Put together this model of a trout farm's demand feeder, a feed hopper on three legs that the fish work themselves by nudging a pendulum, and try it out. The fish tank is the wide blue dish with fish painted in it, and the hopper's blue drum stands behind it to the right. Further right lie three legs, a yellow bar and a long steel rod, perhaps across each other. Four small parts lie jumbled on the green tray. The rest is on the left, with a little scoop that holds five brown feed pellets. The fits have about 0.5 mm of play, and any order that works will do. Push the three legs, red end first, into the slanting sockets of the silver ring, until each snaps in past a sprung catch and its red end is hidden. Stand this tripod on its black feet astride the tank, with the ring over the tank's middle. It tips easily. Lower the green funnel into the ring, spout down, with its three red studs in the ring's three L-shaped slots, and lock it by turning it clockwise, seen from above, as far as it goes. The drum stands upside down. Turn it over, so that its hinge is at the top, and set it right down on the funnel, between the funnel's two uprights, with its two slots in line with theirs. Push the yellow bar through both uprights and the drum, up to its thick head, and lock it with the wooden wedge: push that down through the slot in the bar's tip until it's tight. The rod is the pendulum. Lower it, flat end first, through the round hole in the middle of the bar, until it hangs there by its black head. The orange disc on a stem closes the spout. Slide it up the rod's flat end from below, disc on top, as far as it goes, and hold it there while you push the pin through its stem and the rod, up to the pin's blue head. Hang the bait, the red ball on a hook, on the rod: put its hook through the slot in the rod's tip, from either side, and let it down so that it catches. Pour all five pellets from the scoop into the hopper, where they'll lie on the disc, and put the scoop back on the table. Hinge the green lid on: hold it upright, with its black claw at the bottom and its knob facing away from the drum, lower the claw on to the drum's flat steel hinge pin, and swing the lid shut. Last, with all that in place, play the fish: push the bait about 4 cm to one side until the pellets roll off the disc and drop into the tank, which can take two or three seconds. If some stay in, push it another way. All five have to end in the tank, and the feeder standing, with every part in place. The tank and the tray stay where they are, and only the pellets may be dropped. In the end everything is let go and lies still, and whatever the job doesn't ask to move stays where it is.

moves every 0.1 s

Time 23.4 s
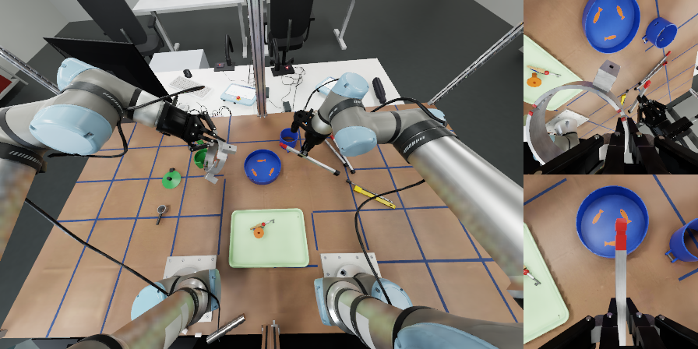C567 R531643332478597501541508591013 L461602321571570502537459583006

R424419439512467520490
R424420440513466520490
R429427448514469519490
R434434455513473517490
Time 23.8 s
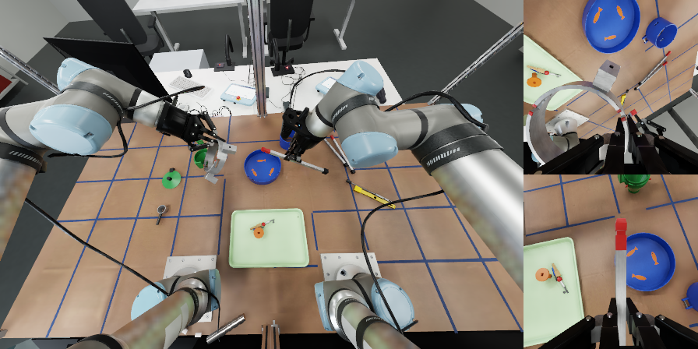C567 R512625318462592502514504599013 L461602321571570502537459583006

R444447467510480512490
R453458478507487508490
R465470487504492505490
R474478492503496503490
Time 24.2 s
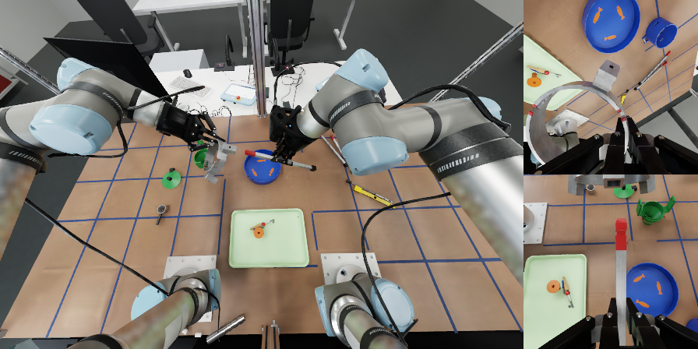C567 R501615312454589502501499600013 L461602321571570502537459583006

R483486496
R490491498
R495494500
R497496500
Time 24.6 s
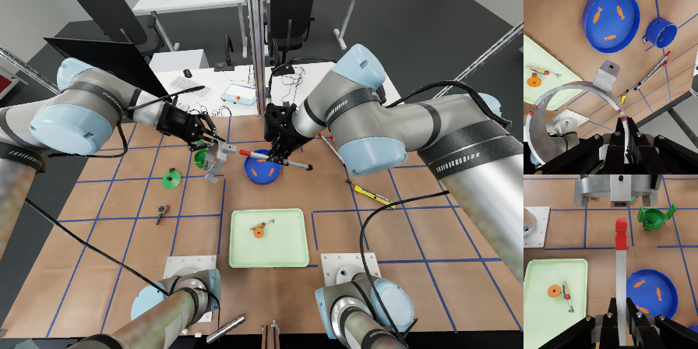C567 R498613310453588502499497600013 L461602321571570502537459583006

R499497500
R499497500
R500497500
R500498500
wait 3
R500499500
R499499500
R498497499
